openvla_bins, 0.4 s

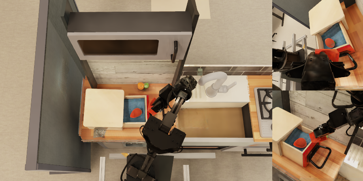R 71 59 925, -67 54 50, 15 -56 81, 13. Camera 1062, -2 -31 -95

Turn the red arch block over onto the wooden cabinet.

96 122 120 90 117 170 0
